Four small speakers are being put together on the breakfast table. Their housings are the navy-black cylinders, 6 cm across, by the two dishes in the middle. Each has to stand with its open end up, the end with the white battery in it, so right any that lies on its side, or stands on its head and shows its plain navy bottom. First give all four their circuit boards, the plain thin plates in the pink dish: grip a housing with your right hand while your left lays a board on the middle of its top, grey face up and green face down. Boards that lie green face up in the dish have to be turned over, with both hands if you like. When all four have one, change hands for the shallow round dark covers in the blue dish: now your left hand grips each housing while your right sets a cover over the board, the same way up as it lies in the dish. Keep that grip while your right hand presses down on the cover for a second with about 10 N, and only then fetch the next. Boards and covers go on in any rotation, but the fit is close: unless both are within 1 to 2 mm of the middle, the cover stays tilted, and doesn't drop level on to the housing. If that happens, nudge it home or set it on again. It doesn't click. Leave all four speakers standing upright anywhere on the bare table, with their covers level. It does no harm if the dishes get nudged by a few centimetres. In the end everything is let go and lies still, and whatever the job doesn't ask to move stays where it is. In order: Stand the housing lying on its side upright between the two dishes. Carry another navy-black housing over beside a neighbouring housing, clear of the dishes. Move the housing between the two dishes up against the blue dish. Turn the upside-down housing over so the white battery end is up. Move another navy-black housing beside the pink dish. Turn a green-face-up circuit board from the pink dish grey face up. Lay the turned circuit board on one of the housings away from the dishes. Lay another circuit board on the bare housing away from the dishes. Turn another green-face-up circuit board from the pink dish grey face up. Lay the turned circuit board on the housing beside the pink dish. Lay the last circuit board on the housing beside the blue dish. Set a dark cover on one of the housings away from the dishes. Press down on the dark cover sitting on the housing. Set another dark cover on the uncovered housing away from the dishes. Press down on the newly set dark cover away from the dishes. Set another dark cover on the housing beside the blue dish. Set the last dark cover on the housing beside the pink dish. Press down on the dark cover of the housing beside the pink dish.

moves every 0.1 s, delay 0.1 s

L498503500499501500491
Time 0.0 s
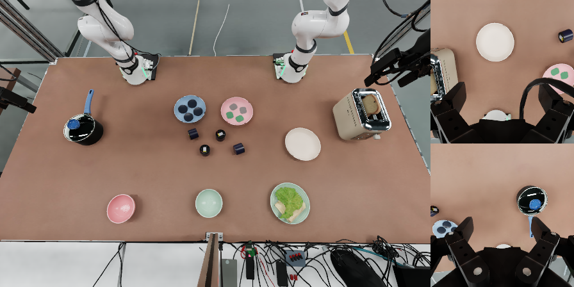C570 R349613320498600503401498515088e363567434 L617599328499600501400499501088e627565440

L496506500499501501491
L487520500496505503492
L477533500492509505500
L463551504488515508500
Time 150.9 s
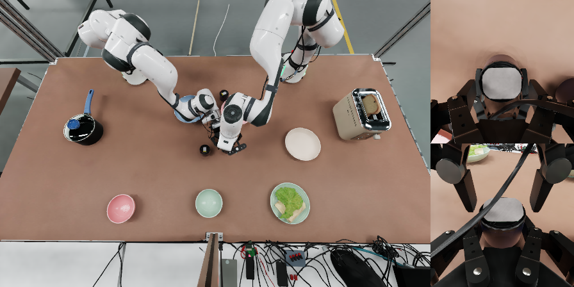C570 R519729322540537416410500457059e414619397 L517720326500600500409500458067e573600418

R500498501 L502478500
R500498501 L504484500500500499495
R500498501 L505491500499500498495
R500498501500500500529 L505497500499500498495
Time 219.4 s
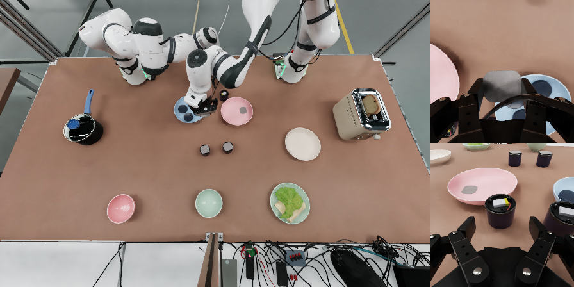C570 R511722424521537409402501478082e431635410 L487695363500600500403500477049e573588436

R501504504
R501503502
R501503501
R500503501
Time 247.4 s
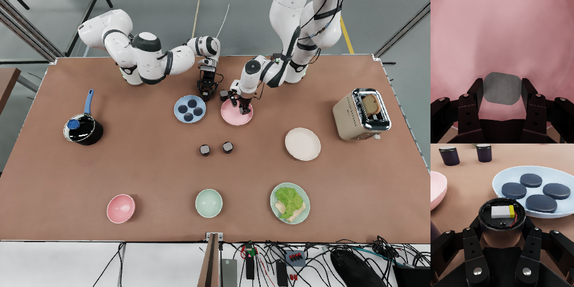C570 R484729410483537409402500519059e426644402 L543733389501600499468501595050e590575439

R500503500 L503499503
R500503500 L503499503
R500502500 L503499503
R500502500 L503499503
R500502500e500506500 L503499503
R500502500e500506500 L503499503
R500503500 L503499503
R500503500 L503499503
R500503500 L503499503
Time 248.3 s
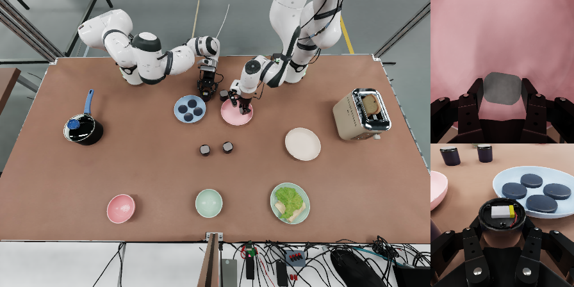C570 R484729410483537409402500518059e426644402 L543733389501600499468501595050e590575439

R500503500 L503499503
R500503500 L503499503
R500503500 L503499503
R500503500 L503499503
R500503501 L503499503
R500503501 L503499503
R500502501 L503495503
L503490503
R500501501 L503477503
L502463504
L498449506
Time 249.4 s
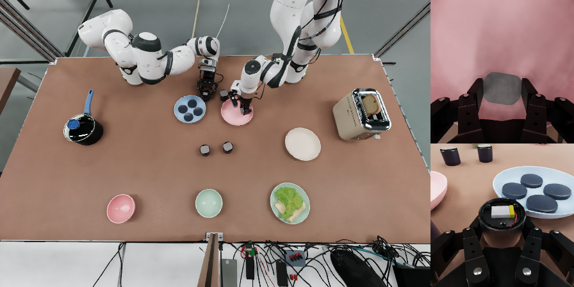C570 R484729410483537409402500518059e426644402 L546732388505600499468503595050e593573440

L493438508501499504490
L491429510502499505490
L492424511502499505490
L493432511502499504490
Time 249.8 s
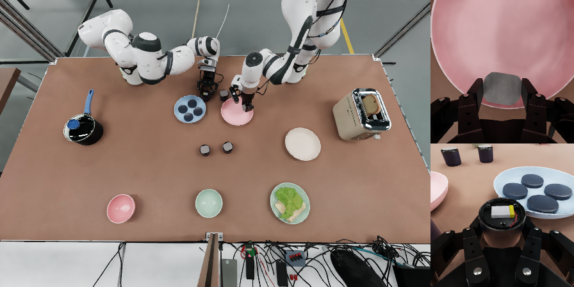C570 R484729410484537408402500517059e426644402 L546717388505600499468503595050e605568442

L493442510501499504490
L493460508501500504490
L493475507500500503490
L494484505
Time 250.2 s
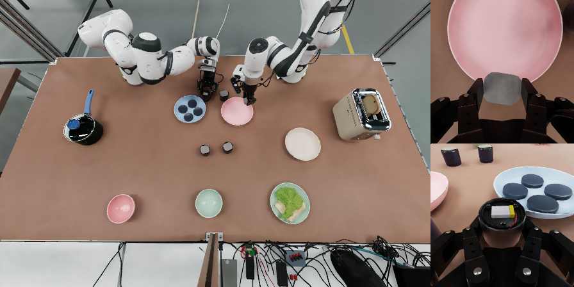C570 R484729410484537408402501518059e426644402 L545705389503600500468501595050e617565445

L494488504
L493488503
R499501501 L492487503
R499501502 L492487503
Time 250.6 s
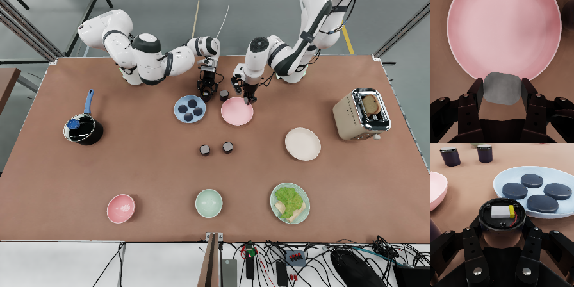C570 R484729410483537409402500518059e426645402 L546706389504600500468501595050e618565445

R499501502 L491487503
R499501502 L491487503
R499501502 L491487503
R499501502 L491487503
R499501502 L491487503
R499501502 L492487503
L493489502
L496492501
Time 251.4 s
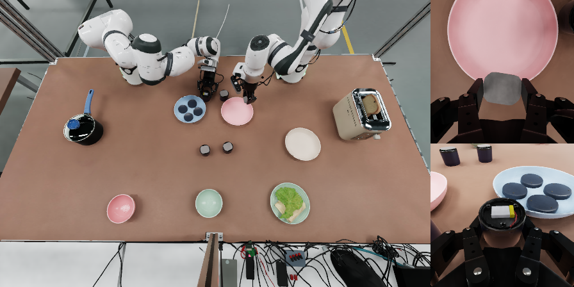C570 R484729410483537409402500519059e426645402 L544704390502600500467501594050e619565445

L497496501
L498498501
L498499500
L498499500
L498499500
L498499500
L498499500
L498499500
L499499500
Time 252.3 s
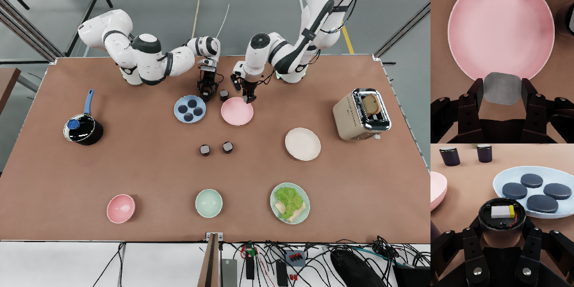C570 R484729410483537409402500519059e426645402 L544703390502600500467501595050e620564445

hold
hold
L500499498
L500499498
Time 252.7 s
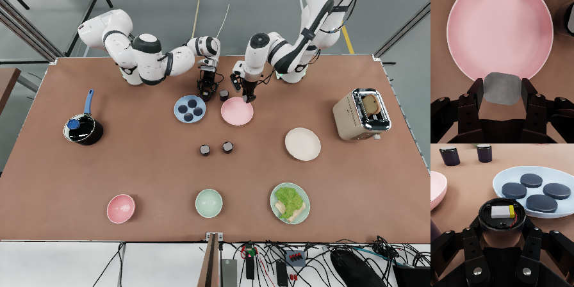C570 R484729410483537409402500519059e426645402 L544703390502600500467501595050e620564446

L500499498e500500500
L500499498e499500501
L499498498e499500502
L499497497e498500504
L499497496500499501490e498500506
L499497496e497500507
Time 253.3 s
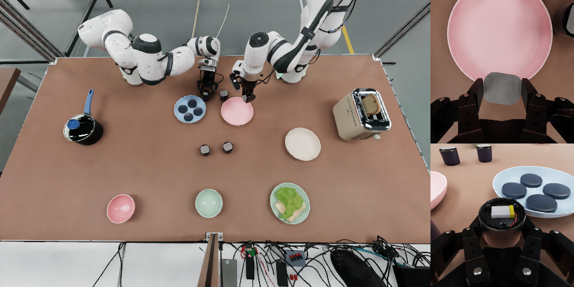C570 R484729410483537409402500519059e426645402 L543702390502600499468502595050e620564446

L499498497e496500507
L498499498501499502490e495500508
L498500499e494500508
L498502500e493500507
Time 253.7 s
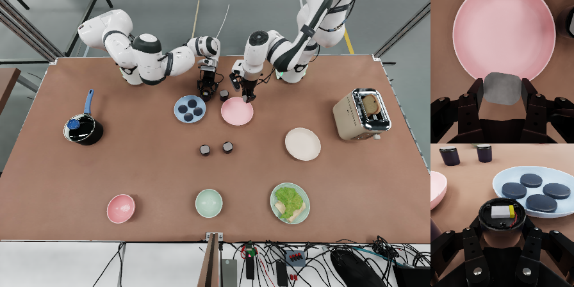C570 R484729410483537409402500519059e426645402 L543701389503600497467504594050e618564449

L499503500502501502490e492501507
L499504500503501502490e491501506
L499505500503501502490e491501505
L498506500503501502490e491501503
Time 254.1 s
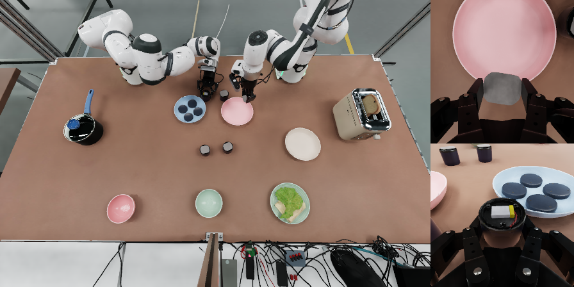C570 R484729410483537409402500519059e426645402 L543702389503600497466504594050e616564451

L498506500503501503490e492501502
L497506501503502503490e493501501
L497505501503502503490e494501500
L496504500503502503490e495501500
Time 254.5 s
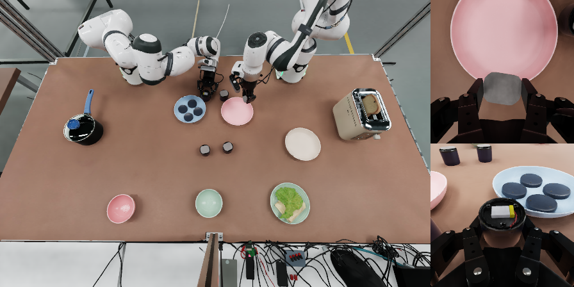C570 R484729410483537409402500519059e426645402 L544703390505600498466504594050e614565452

L495503500503501504490e496501499
L495502500502501504490e498501499
L495501499502501504490
L494500499502501504490
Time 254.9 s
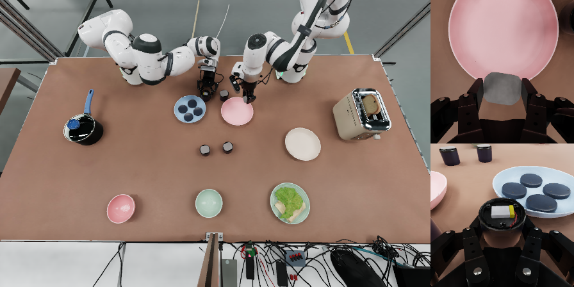C570 R484729410483537409402500519059e426645402 L545704390505600498466503594050e613565452

L494500499502501504490
L494500499502501504490
L494500499502501504490
L494500499502501504490
L495500499502502504490
L496501498501501503490
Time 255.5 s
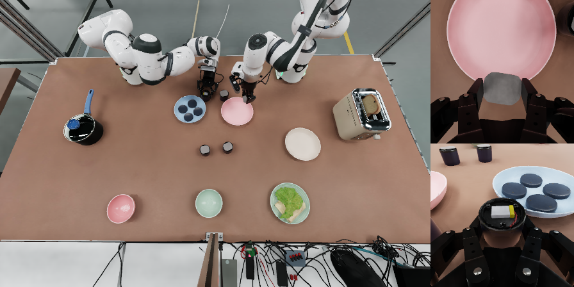C570 R484729410483537409402500519059e426645402 L544704390503600500467501594050e613565452

L498501498
L499501499
L499501499
L499501499
L499501499
L499501499
L499501499
hold
